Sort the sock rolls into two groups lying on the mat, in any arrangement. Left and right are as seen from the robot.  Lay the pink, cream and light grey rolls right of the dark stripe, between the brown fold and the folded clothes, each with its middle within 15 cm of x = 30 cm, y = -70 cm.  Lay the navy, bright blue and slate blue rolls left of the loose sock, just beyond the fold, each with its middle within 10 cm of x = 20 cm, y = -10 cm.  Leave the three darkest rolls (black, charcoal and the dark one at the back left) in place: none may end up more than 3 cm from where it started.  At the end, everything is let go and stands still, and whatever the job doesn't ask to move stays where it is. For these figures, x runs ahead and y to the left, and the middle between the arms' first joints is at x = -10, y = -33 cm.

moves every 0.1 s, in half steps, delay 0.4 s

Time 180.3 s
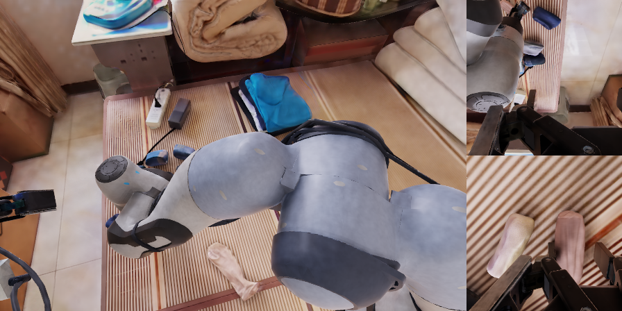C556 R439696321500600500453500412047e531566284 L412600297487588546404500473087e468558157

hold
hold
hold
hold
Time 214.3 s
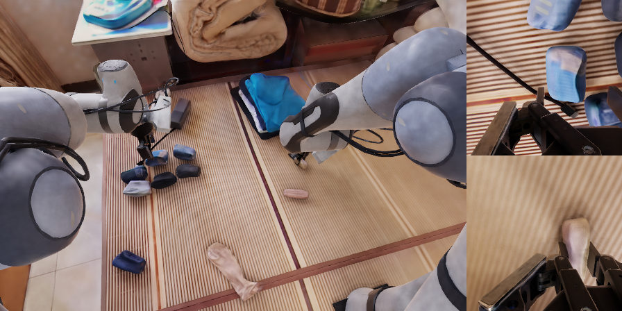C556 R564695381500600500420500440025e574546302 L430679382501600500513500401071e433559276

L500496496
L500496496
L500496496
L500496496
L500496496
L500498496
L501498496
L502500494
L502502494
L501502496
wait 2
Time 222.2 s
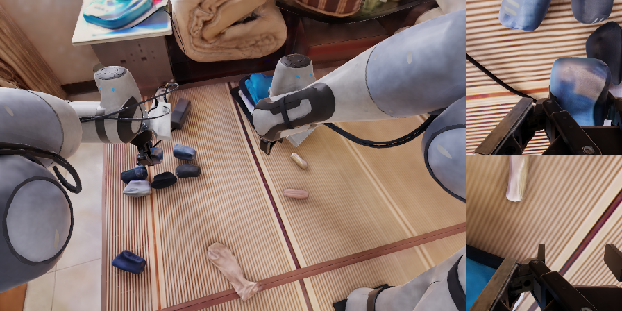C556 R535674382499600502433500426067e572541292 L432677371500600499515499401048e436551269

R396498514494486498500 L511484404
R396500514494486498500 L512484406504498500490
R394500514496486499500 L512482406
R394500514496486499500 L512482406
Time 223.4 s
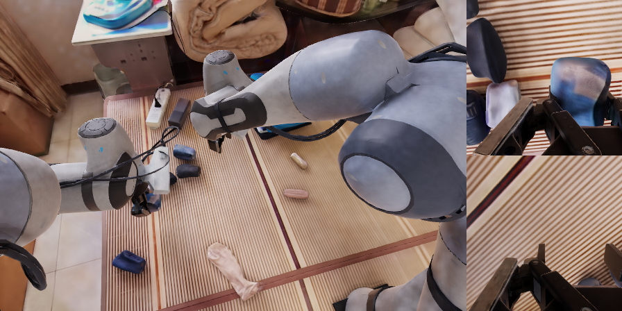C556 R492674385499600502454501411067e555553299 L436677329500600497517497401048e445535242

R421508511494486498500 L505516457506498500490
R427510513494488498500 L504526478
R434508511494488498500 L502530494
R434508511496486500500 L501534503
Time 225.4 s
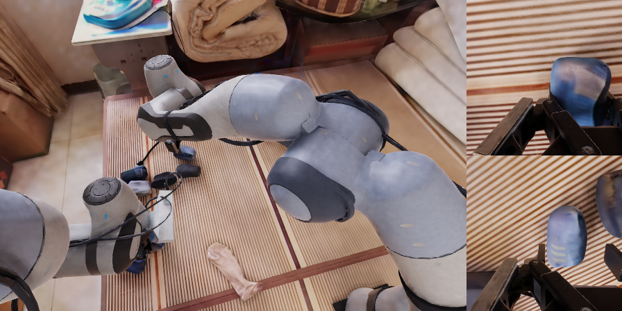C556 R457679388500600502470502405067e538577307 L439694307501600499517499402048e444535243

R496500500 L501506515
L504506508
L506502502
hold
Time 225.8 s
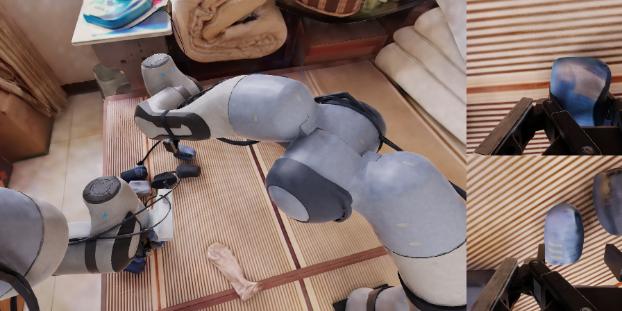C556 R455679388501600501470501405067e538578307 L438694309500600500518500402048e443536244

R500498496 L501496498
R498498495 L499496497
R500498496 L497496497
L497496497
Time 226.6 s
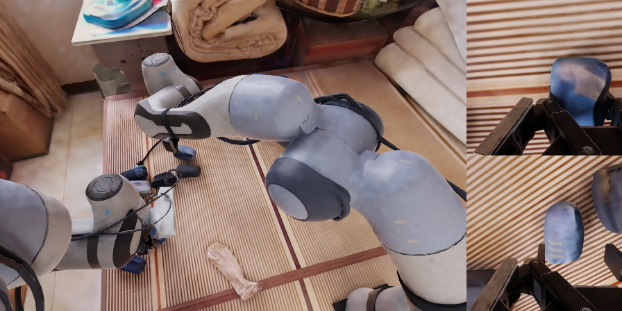C556 R455679388500600500469500405067e538579308 L439695310501600500518500402048e443537246

L499496497
L499496497
L499496497
L499496497
L499496497
L499496497
R501522509501492498500 L499496497500500500521
R501544520501486498500 L499496497500500500521
R501564520501486498500 L500474496500500500521
R500580522502488501500 L500452496500500500514
R496576522504490501500 L500436494
R492564521504492501500 L503432493
R493548519504492501500 L504438491
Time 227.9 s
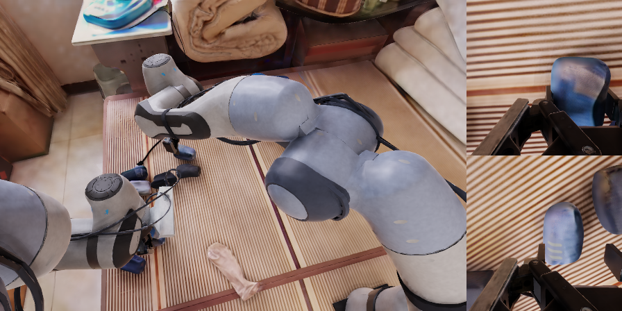C556 R455681388500600499470499404067e538580308 L438695311500600500518500402060e443536245

R491530518503492503500 L506458489
R491520518503492503500 L508470490
R491516518503492503500 L509478493
R492516516503494503500 L510480495
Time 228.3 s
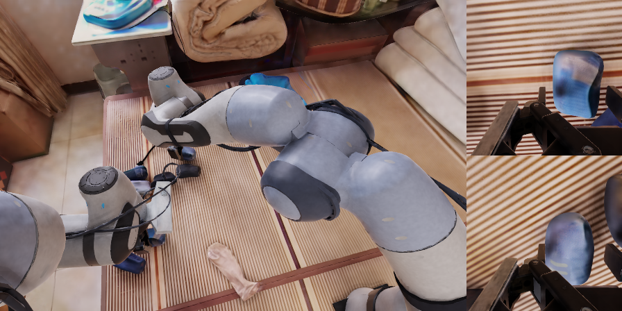C556 R457690388501600498472499404067e537584310 L438688311499600501518501402069e446534239

R492518516503494503500 L511480498
R492522514503494503500 L511480498
R495522513503494503500 L513478499
R495524513503494503500 L513478499
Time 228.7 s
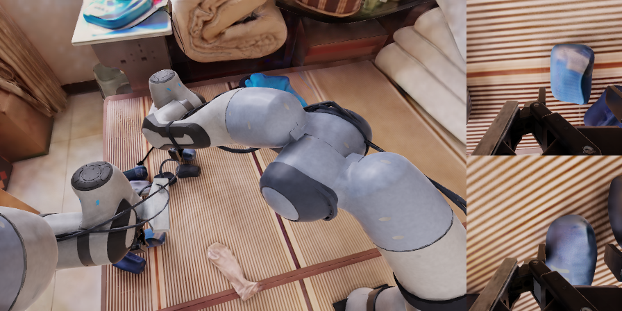C556 R457692388502600498472499404067e537585310 L437682310498600501518502402069e449532231

R495520513503494503500 L515484499
R496518511503494503500 L515490499
R496516511503494503500 L517496500498502495500
R496516511504494501500 L517498500498502495500
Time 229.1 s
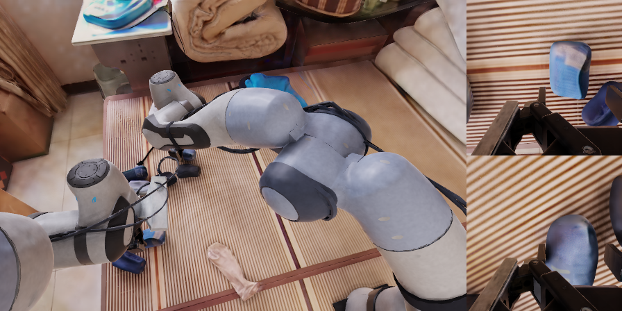C556 R457693388501600499472499404067e537585310 L437679310498600501519502402069e450531228

R497514507502494501500 L517500500496500494500
R498510506 L515500499496500494500
R498504506 L513498500
R496500505 L509498505
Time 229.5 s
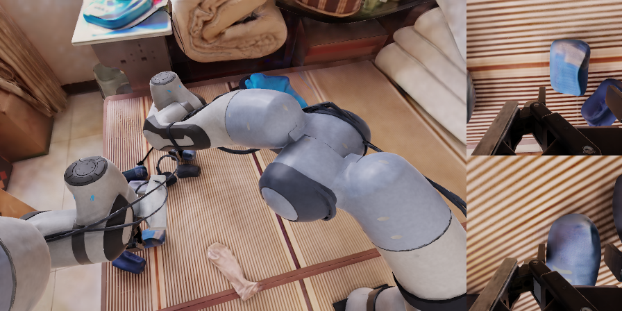C556 R456694389501600499473500404067e536586310 L436677310498600501519502402069e451531227

R496496505 L504496508
R497496503 L502498507
L500498504
hold
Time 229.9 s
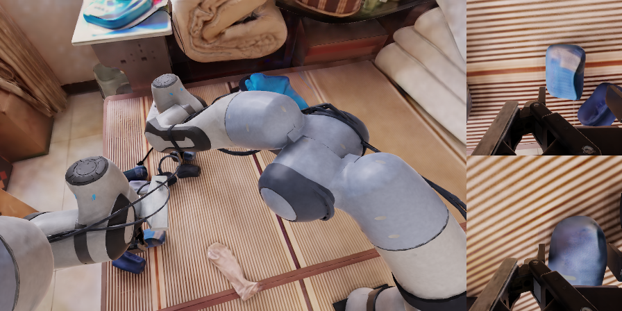C556 R457696389500600500475500403067e536587311 L438678309499600500518500402069e451531227

hold
hold
hold
hold
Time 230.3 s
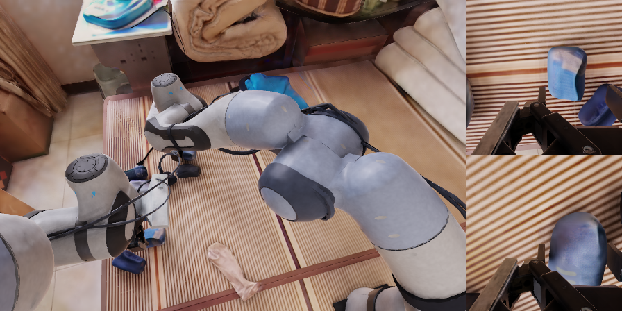C556 R456695389500600500475500403067e536587311 L438677310500600500518500402069e451531227

hold
hold
R501498498500500500460
R501498498500500500460
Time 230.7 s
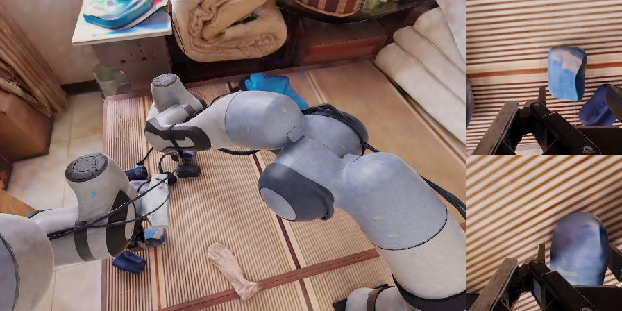C556 R456695390500600500475500403067e536587311 L438677310500600500518500402069e451531227

R501500498500500500460
R501500498500500500460
R503500499500502500460
R503500499500502500460
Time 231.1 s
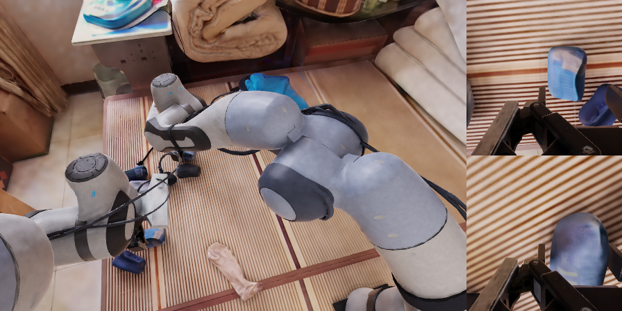C556 R456695390500600500475500403059e536587311 L438677310500600500518500402069e451531227

R503500499500502500460
hold
hold
hold
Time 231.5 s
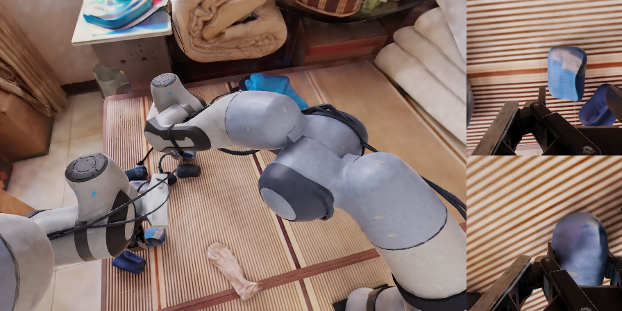C556 R456695390500600500475500403048e536587311 L438677310500600500518500402069e451531227

hold
R501472498
R501442498
R504416491 L489496524500504500500
R509394482 L481488546500506500500
R521396461 L465484566500508500500
R534410438 L452484576500508500500
R549436416 L436492574497510501500
R556454401 L425500570497510501500
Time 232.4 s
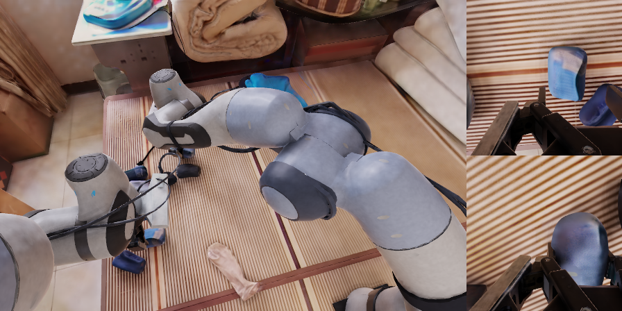C556 R455690390500600501475500403048e537585310 L438677311500600500518500402069e451531227

R560470397 L417506563497510503500
R564480394 L411510556497512503500
R565486394 L421510562497512503500
R565486396 L433510571496512505500
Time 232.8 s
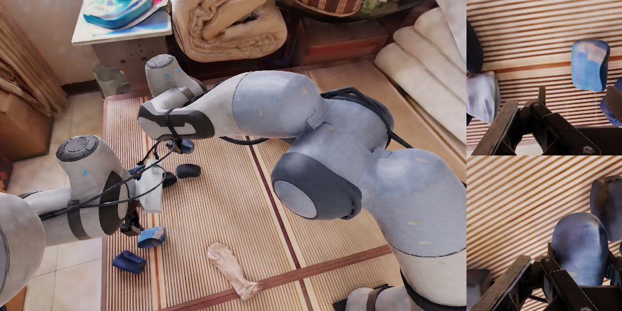C556 R458678385499600500475499403048e540574306 L434673320501600501514501401069e449532231

R564486398 L461510581496512505500
R561484399 L485510586496512505500
R553482398 L499518589496512505500
R545482397 L506524592498512506500
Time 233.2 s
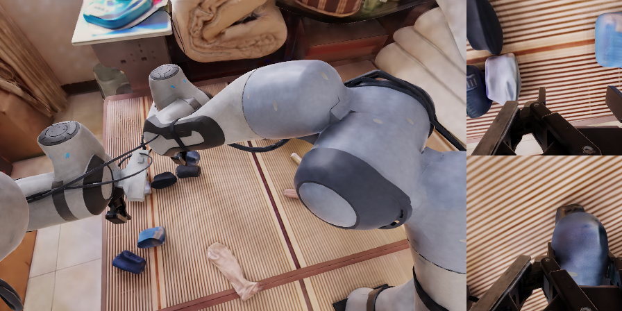C556 R464677371500600499475499403048e545561299 L424672328502600501510501400069e444534238

R532482397 L497536588498508506500
R523482398 L485546586498504506500
R514484401 L479540561
R507484402 L476530540496498505500
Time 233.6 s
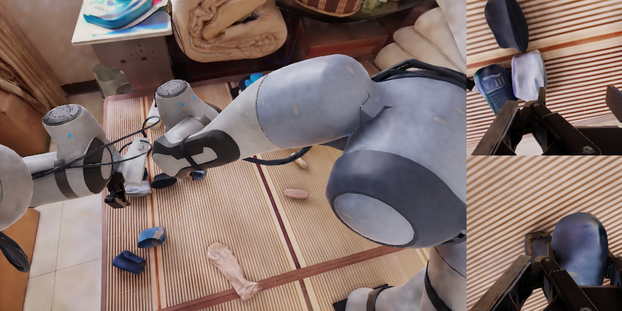C556 R470677357501600498476499403048e549553293 L423673339502600501504501400069e441537246

R500484404 L479518522498498506500
R495484406 L481506512497498507500
R492484407 L481502506499498508500
R490484408 L481500506499498508500
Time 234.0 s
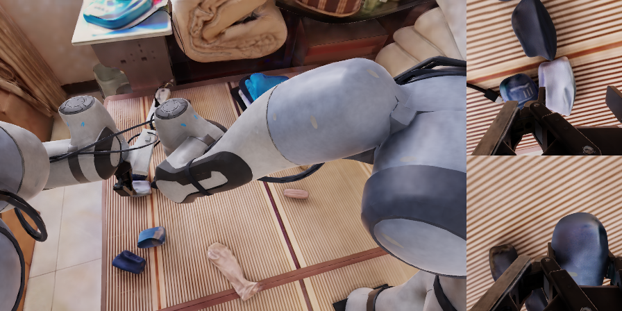C556 R471677342501600498476499403048e553547286 L424677349503600501501501400069e438541254

R489484410 L485502505498500506500
R488484412 L490502503
R488490412 L497504503
R487496414 L499506502
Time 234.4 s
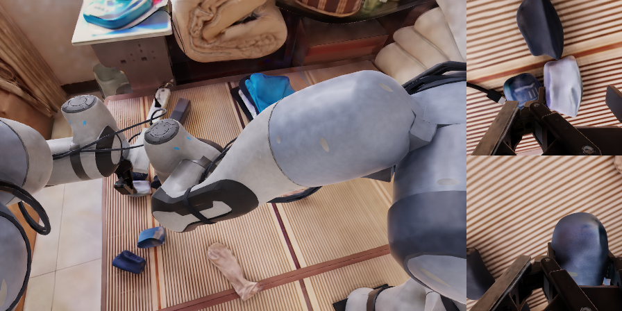C556 R469677327502600498476499403048e554545281 L423678351502600501502500400069e437543257

R489512421 L502504501
R490526426
R494542447
R495552468
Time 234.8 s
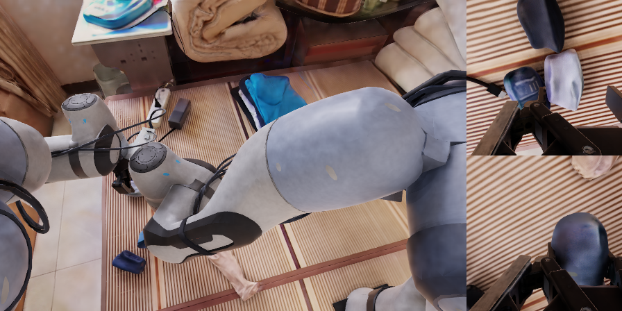C556 R465677313502600499476499403048e553543277 L421678351500600500502500400069e437543257

R495558485
R494544498
R494540504
R493532506
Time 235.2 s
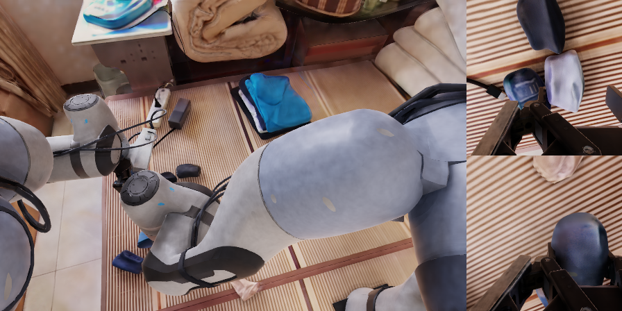C556 R464680302501600499476499403048e552543274 L422679351500600499502499400069e436543258

R493528506
R493524508
R493524508
R493522508
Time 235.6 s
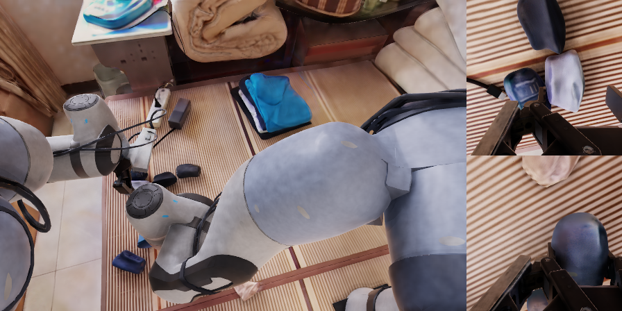C556 R464688299501600499476499403048e548546275 L422679351500600499502499400069e436543258

R492522510
R492522510
R492516510
R492510510
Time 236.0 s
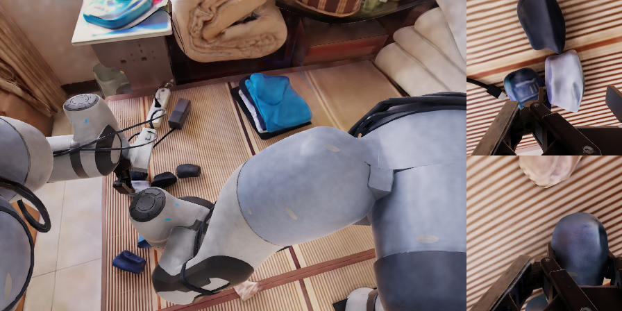C556 R464692299501600499476499403048e546548275 L422679351500600499502499400069e436543258

R489506511
R489502511
R492502510
R495502509
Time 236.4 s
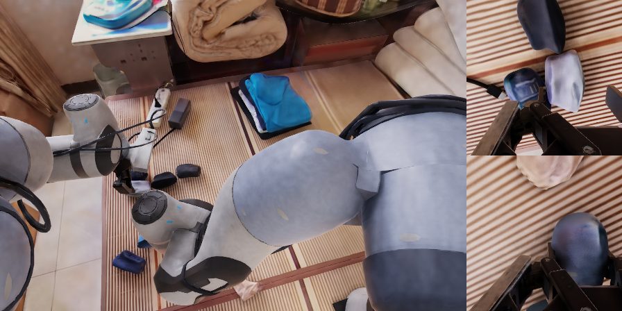C556 R464695298501600499476499403048e545549276 L422679351500600499502499400069e436543258

R496502505
R497502503
hold
hold
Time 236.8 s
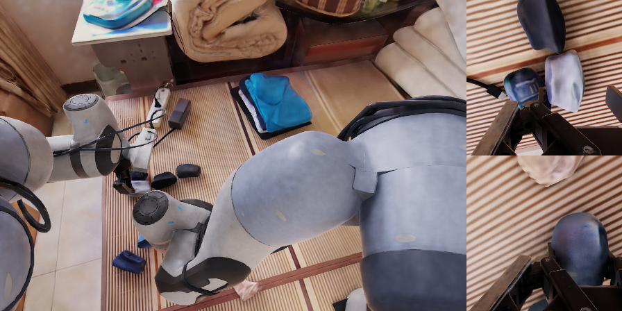C556 R464695299500600500475500403048e545549276 L422679351500600499502499400069e436543258

hold
hold
hold
R501498498500500500521 L496514492502496501500
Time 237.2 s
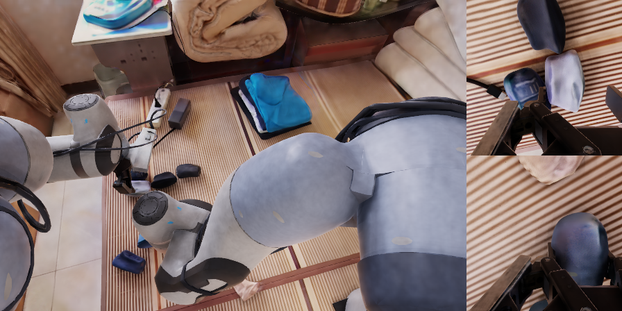C556 R463695300500600500475500403048e544549276 L422679351500600499502499400069e436543258

R501500498500500500521 L494528487502494501500
R501482498500500500521 L490542481502492501500
R501464498498500499516 L491552479502490501500
R503448499 L495560485502492501500
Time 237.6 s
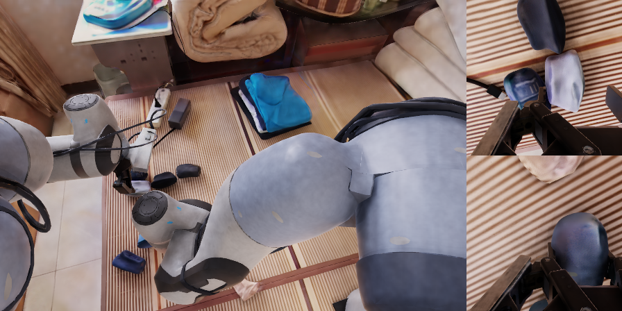C556 R463695300500600500475500403048e544550276 L421679351500600499502499400069e436543258

R508434496 L498564495
R513422494 L503558499
R515418493 L504550501
R519418490 L504538501
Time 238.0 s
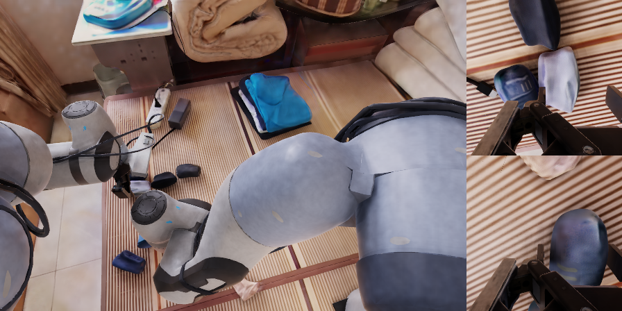C556 R462694300499600501475501403069e544549276 L420682348500600500505500400069e436544258

R519420490 L504526501
R519440488 L502518488
R518460486 L504516474
R518476486 L505516457
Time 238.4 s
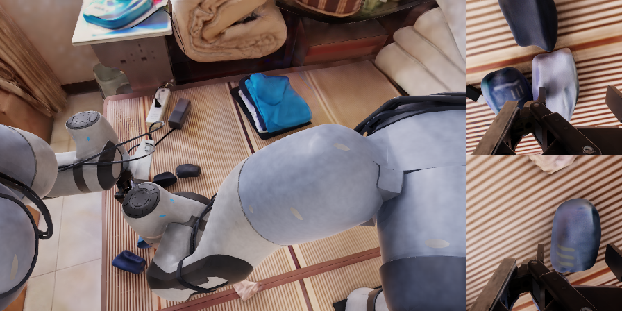C556 R461688301499600501474501403069e547547274 L420688347501600500506500400069e435545260

R519486484 L507514443
R519488484 L506510432
R519488484 L507508430
R518488486 L507488443
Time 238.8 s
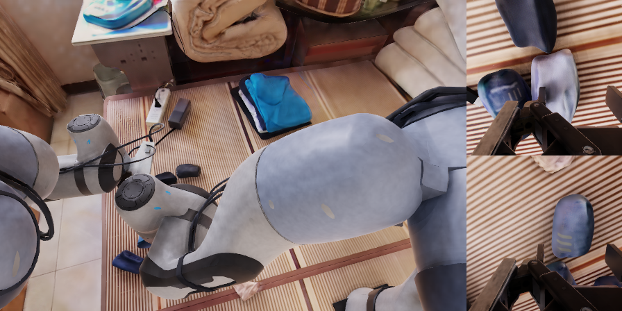C556 R461679302499600502474502403069e552544273 L420689347501600500506500400069e435546261

R515488489 L505470457
R513490494 L504470472
R510494497 L507468492
R506498500 L511472506
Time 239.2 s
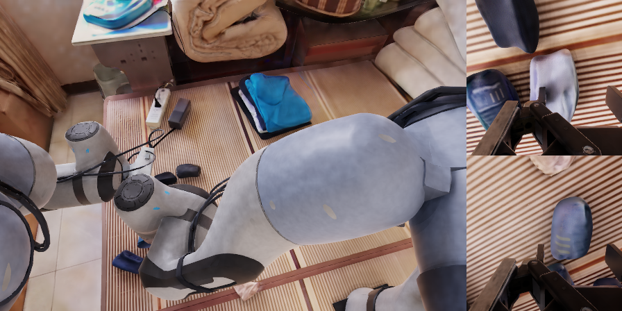C556 R461679301500600501475502403069e552543273 L420690341500600501506501400069e436544258

L513476516
R497504501 L515482516
R496504500 L516484519
R494502500 L516486519
